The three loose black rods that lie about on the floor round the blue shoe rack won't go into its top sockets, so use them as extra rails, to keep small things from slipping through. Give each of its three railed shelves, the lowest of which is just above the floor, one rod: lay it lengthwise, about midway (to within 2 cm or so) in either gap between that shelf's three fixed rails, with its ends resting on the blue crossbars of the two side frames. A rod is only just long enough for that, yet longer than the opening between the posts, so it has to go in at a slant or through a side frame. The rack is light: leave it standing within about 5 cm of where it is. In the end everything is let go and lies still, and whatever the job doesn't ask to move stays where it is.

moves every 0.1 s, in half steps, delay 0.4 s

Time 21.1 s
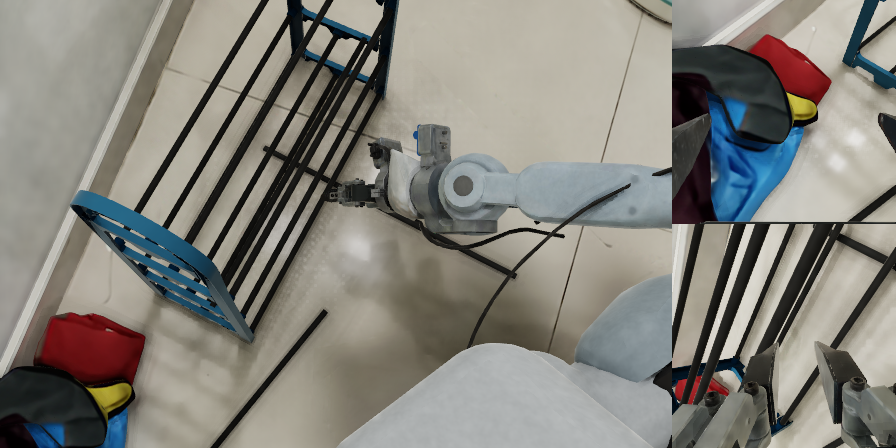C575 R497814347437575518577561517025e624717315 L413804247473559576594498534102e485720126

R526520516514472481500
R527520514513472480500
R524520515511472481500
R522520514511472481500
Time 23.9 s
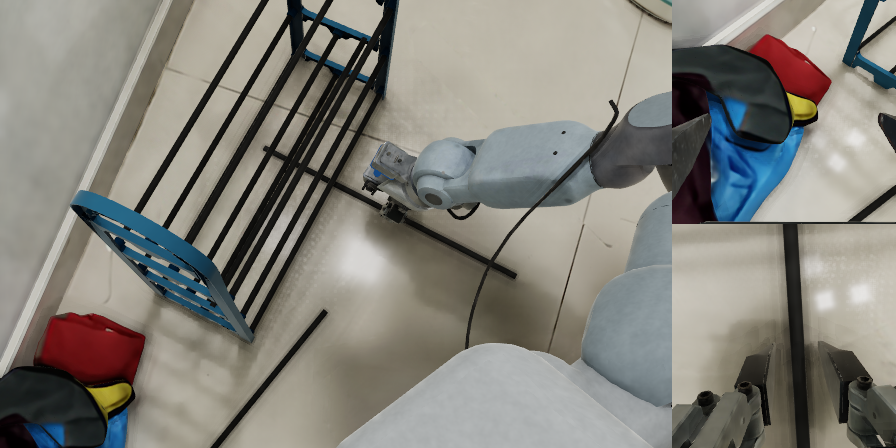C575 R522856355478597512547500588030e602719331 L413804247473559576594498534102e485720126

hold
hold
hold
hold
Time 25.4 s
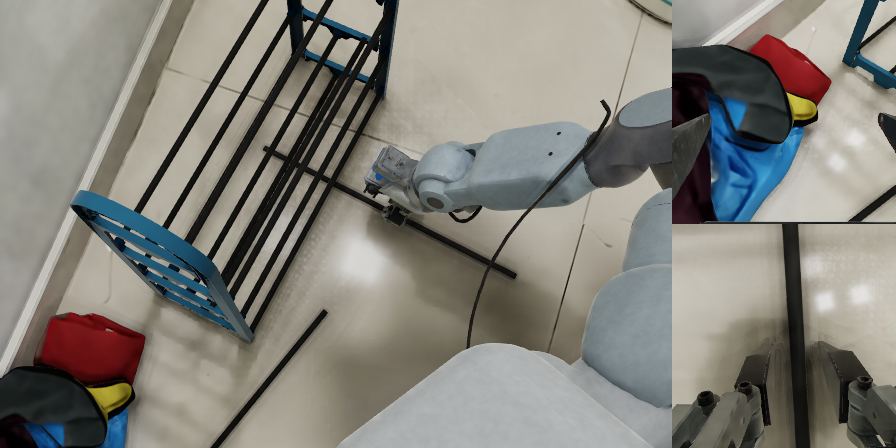C575 R523859355477597512547500588030e600719332 L413804247473559576594498534102e485720126

R504512498
R500500500
R500500500500500500500
R501500498
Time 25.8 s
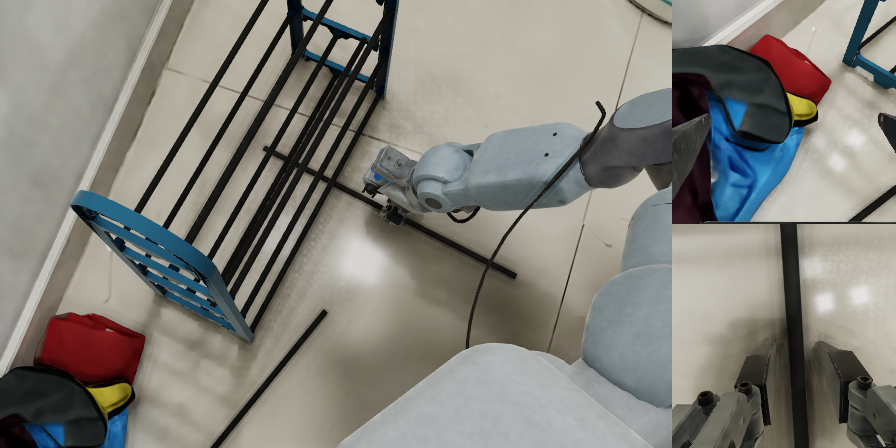C575 R522860356477596513547500588030e599720332 L413804247473559576594498534102e485720126

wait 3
R503500499500500500471
R503500499500500500471
R503500499500500500482
R501502498500500500493
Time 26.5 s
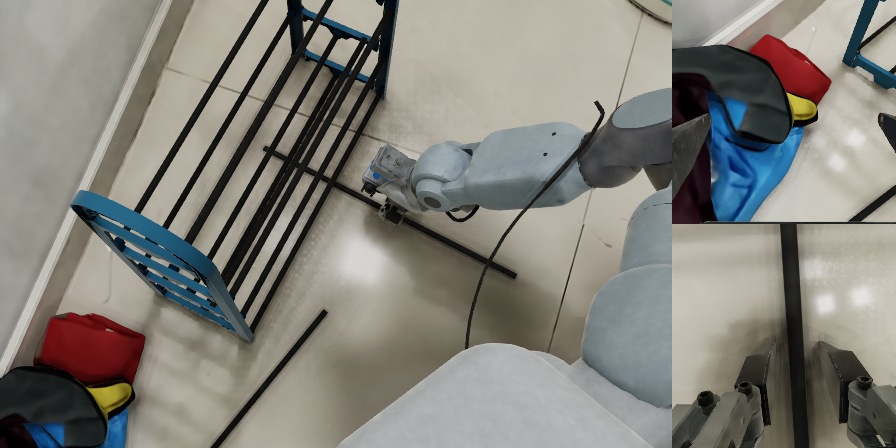C575 R521860356476596513547500588030e598720332 L413804247473559576594498534102e485720126

R519498481500500500493
R537496466500500500493
R549498455e534480495
R546500451
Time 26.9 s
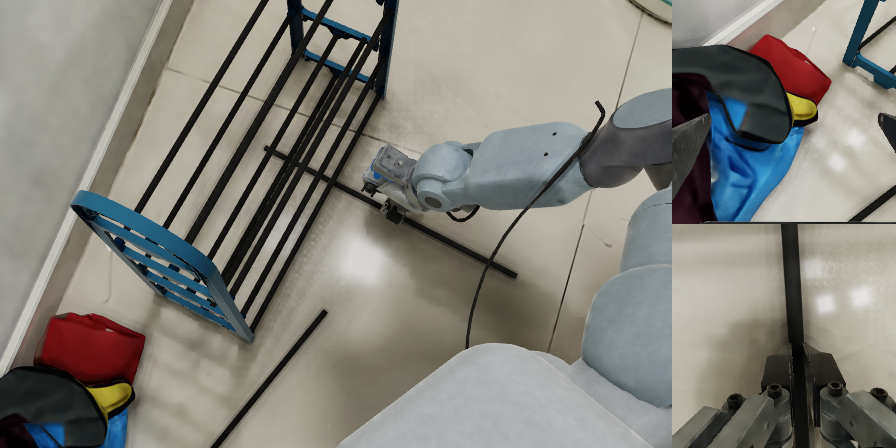C575 R521860356476596513547500588008e599720332 L413804247473559576594498534102e485720126

R547500449
R547500449
R547500449
R548500448
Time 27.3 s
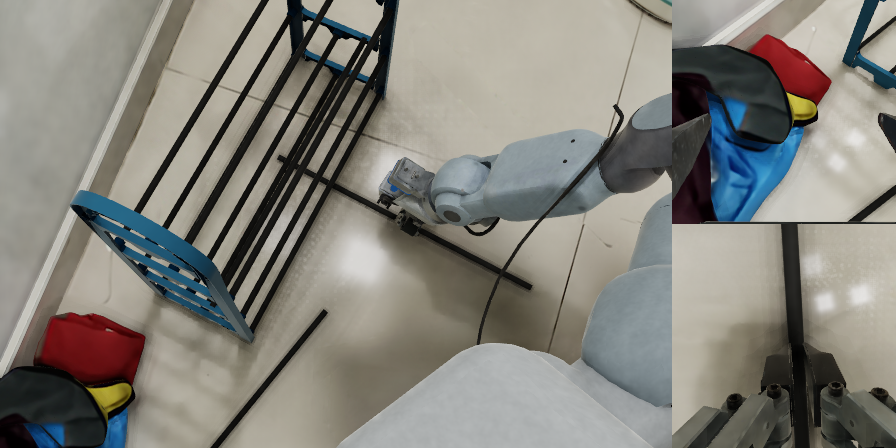C575 R529860350476596513547500588009e604717331 L413804247473559576594498534102e485720126

R549500450
R549500450
R549500450e535492477
R549500450e536492475
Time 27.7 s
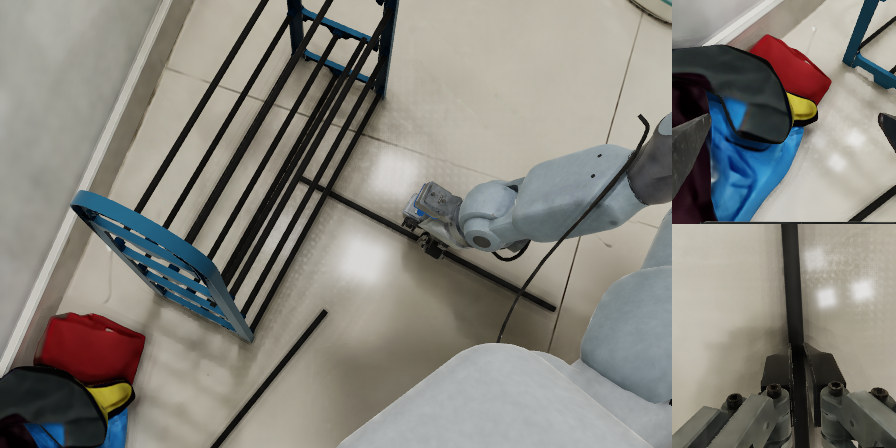C575 R539860340476596513547500588009e611714328 L413804247473559576594498534102e485720126

R547494454
R542486458504500498492
R527460475514494492492
R508436484523490489492
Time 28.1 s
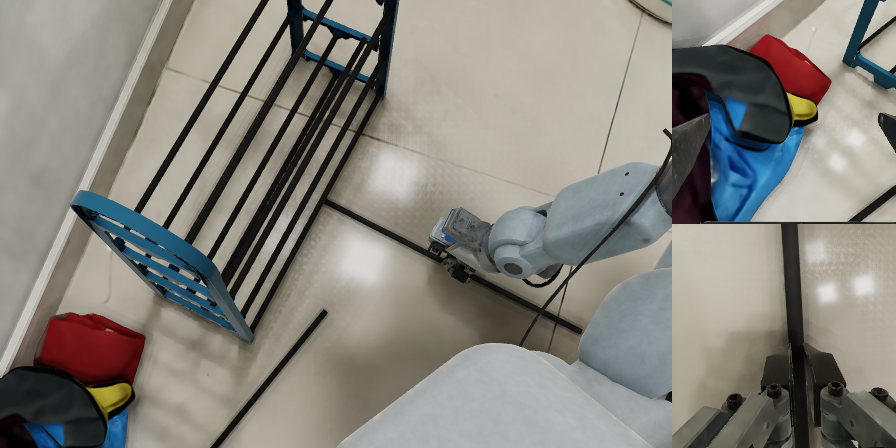C575 R550860330476596513547500588009e618711325 L413804247473559576594498534102e485720126

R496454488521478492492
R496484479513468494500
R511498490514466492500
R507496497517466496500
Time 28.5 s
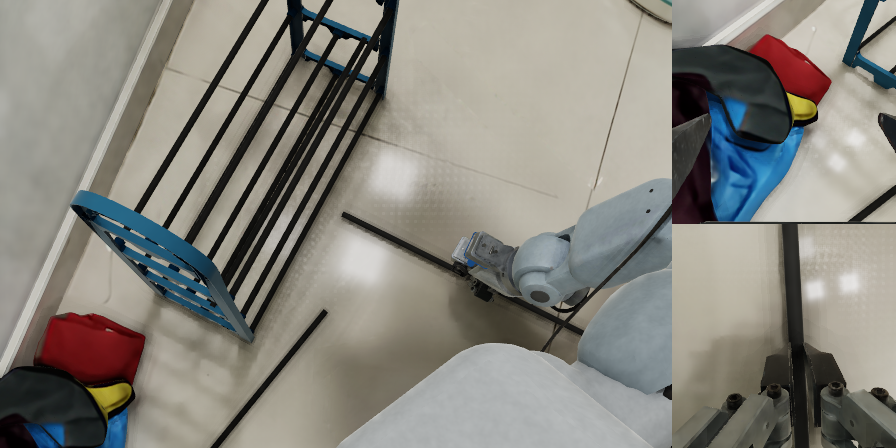C575 R558854325480596520545490589004e623708323 L413804247473559576594498534102e485720126

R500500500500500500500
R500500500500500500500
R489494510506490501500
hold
